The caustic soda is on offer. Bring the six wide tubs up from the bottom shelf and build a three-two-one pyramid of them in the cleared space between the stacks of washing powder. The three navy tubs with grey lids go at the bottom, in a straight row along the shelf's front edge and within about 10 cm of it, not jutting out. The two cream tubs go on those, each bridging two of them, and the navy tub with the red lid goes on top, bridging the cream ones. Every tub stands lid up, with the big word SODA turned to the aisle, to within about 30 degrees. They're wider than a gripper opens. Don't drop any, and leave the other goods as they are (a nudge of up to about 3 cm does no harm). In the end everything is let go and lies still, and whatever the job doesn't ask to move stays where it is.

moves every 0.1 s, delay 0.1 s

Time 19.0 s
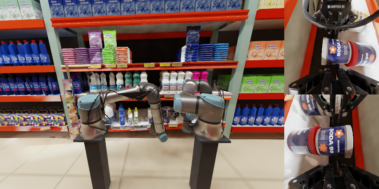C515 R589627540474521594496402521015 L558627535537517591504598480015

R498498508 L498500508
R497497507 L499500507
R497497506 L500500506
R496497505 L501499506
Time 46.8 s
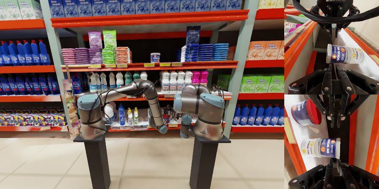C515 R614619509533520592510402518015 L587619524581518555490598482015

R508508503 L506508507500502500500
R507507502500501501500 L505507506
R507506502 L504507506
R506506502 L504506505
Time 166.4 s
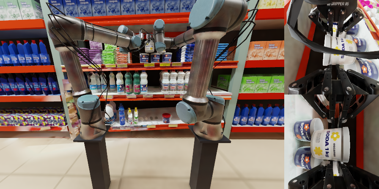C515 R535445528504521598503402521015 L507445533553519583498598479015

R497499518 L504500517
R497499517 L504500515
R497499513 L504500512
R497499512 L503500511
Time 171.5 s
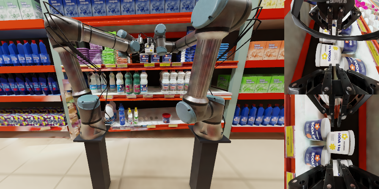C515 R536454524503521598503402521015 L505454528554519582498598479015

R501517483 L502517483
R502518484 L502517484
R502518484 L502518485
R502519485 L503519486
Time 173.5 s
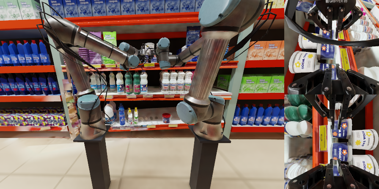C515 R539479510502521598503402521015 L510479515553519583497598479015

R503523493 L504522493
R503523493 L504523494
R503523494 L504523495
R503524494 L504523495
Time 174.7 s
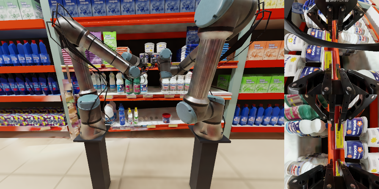C515 R541495506502521598503402520015 L513496512553519583497598479015

R504524496500500501500 L504524497
R504525496 L504525497
R504525496 L504525497
R504525496 L505525497
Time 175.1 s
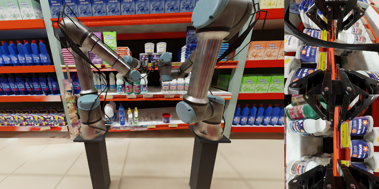C515 R542501505502521598503402520015 L514501511553519583496598480015

R504524497 L504523497
R504523497 L504523498
R504523497 L504523498
R504524497 L504523498
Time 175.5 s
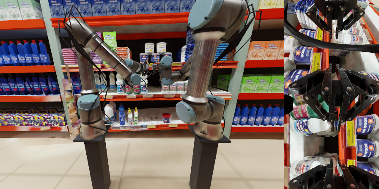C515 R543507505502521598504402520015 L516507511553519583496598480015

R504524497 L504524498
R504525497 L505524498
R504525497 L505524498
R504525497 L505525498
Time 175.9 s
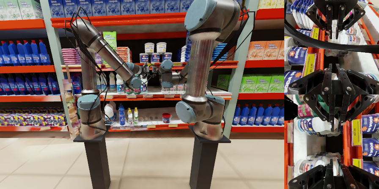C515 R544513504502521598504402520015 L517513510553519583496598480015

R504523497 L504523498
R504523498 L504523499
R504523498501500501500 L504523499
R504524498 L504524499500501501500
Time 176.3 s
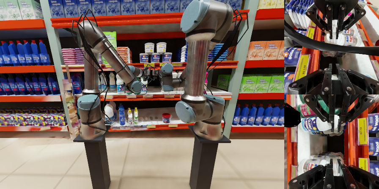C515 R545518504502521598504402520015 L518519510553519583496598480015

R504524498 L504524499
R504525498 L504524499
R505525497 L504524498
R505525497 L504524498
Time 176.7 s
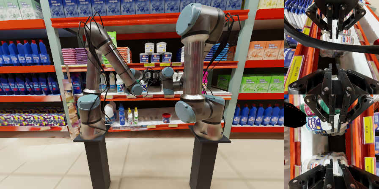C515 R545524503502520598505402520015 L519524510553520583495598480015

R505523497 L505523498
R504523498 L504523499
R504523498 L504524499
R504524498 L504524499
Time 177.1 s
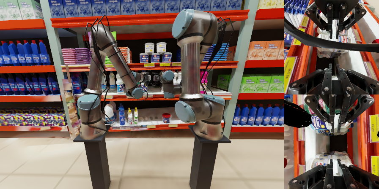C515 R547530503502520598505402520015 L520530510553520582495598480015

R504524498 L504524499
R505524498 L505524499
R505524498 L505524499
R505524498 L505524499
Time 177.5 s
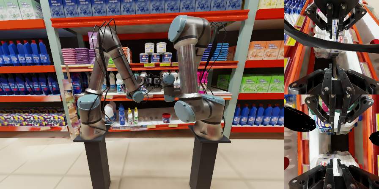C515 R547536503502520598505402520015 L521536510553520582495598480015

R504523498 L505523499
R504523497 L505523499
R504524497 L504523499
R505524497500500501500 L504523499
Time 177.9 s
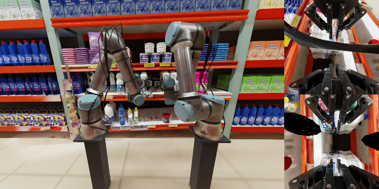C515 R548541502502520598505402520015 L523542510553520582495598480015

R505524498 L505523499
R505524498 L505523499
R505524498 L505523499501500501500
R505524498 L505523499
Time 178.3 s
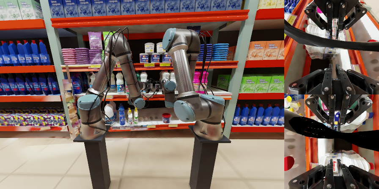C515 R550547502502520598505402520015 L524547510553520582495598480015

R504523498 L505522499
R504523498 L505523499
R504523498 L505523499
R505524498 L505523499
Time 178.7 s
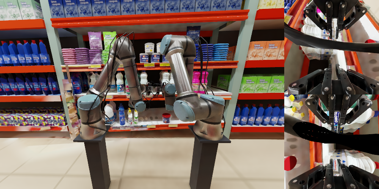C515 R551553502502520598506402520015 L525553509553520583494598480015

R505524498 L505523500
R505524498 L505523500
R505524498 L505523500
R505524498 L505524499
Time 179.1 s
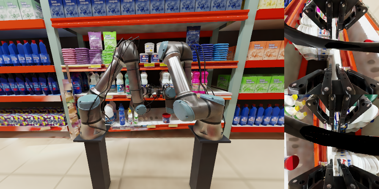C515 R552559501502520598506402520015 L526559509553520583494598481015

R505523498501500501500 L505523499
R505523498 L505523499
R505523499 L505523500
R505523499 L505523500
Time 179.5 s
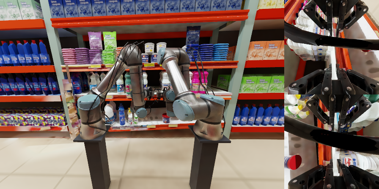C515 R553565501502520598506402520015 L527565509553520583494598481015

R505523499 L505523500
R505523499 L505523500
R505524499 L505523500
R505524499 L505523500
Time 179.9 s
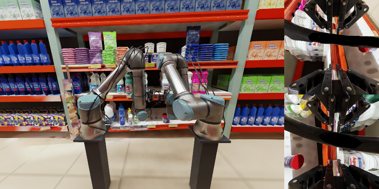C515 R554570501502519598506402519015 L529570509553520583494598481015

R505523499 L505522500
R505523499 L505523500
R505523499 L505523501500500501500
R505523500 L505523501
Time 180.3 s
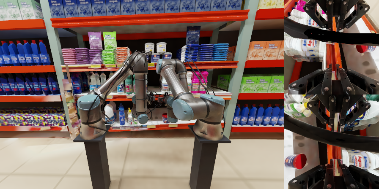C515 R555576501502519598506402519015 L530576510553520583494598481015

R505523500 L505523502
R505523500 L505523502
R506523500 L505523502
R506524500500500501500 L505524502
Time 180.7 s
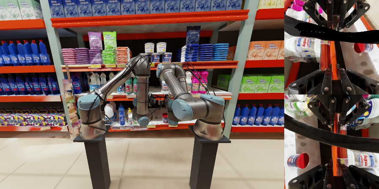C515 R557582501502519598506402519015 L531582510553520583493598480015

R506523500 L505523502
R506523501 L505523502501501500500
R506523502 L505522503
R506523502 L505522504
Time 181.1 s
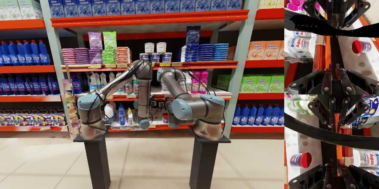C515 R558587501501520598507402519015 L532587511553520582493598481015

R506523502 L505523504
R506523502 L505523505
R506523502501501501500 L505523505500501501500
R506523502 L505523505
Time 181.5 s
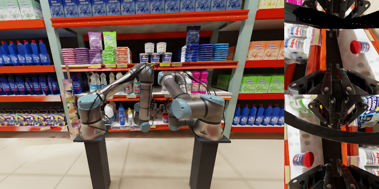C515 R559593502501520598507402519015 L534593512553520582493598481015

R506522502 L505522505
R506522503 L505522505500502500500
R506522503 L505522506
R506522504 L505522506
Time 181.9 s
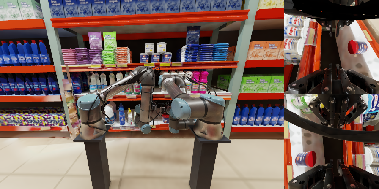C515 R561599502502519598508402519015 L535599513554520582492598481015

R506522504 L505522507500502500500
R506522504 L505522507
R506523504500501500500 L505522508
R506523504 L505522508501502500500
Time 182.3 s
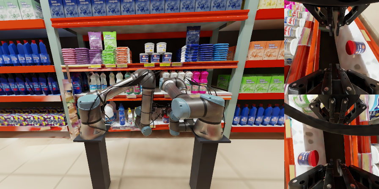C515 R562604503502519598508402519015 L536604514555520581492598481015

R506522504 L505522507
R506521505501501501500 L505521508501502500500
R506521505 L505521508500503500500
R506521505501502501500 L505521509
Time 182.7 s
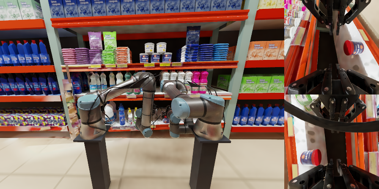C515 R564610504503519598508402519015 L537609516556520580491598482015

R506522505 L505521510500503501500
R506522505 L505522510
R506522505500502500500 L505522510500503501500
R506522506 L505522510500503500500
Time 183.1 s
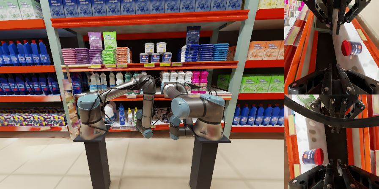C515 R565615505504518598509402518015 L539615519558520579491598482015

R506521506500502501500 L505521509500503500500
R506521506 L505521510500503500500
R506521506500503501500 L505521510500503500500
R506522506 L505521510500504500500
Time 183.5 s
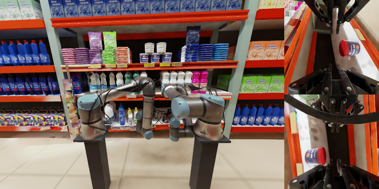C515 R566620507505518598510402518015 L540620521560520577490598482015

R506522506500503500500 L505521511501504500500
R505522505 L505521511501504501500
R505522505500503500500 L505522511501504501500
R505522505 L505522511500504501500
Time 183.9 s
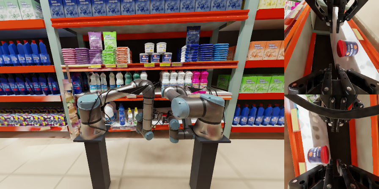C515 R568625508507518598510402518015 L541625523562520575490598482015

R505521505500503501500 L505521511500504500500
R505521505500503501500 L505521511500504500500
R505521506500503501500 L506520511500504500500
R505521506500503500500 L506521511500504500500
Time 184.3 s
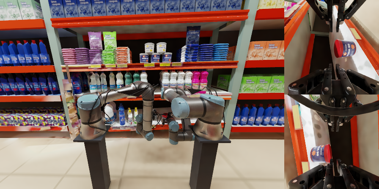C515 R569630510510518598511402517015 L542630526565520573489598483015

R505521506500503500500 L506521511500504500500
R505521506500503500500 L506521511500504500500
R504521505500503500500 L505521511500504500500
R504521505500504501500 L505521511500504501500
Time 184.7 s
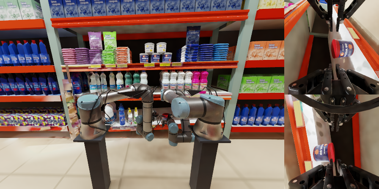C515 R571635511512518598512402517015 L544635529567520571488598483015

R504520505500503501500 L505520511500504501500
R503516504 L504515509500503501500
R503515504500502500500 L504514508500503500500
R503514504500502500500 L504513508500503500500
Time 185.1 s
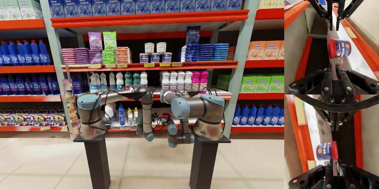C515 R572640512515519597513402517015 L545640531569521569487598483015

R503514503500503500500 L504514507500503500500
R502513503 L504513507500503500500
R502513503 L504513507500503500500
R502512503500502500500 L503512506500503500500
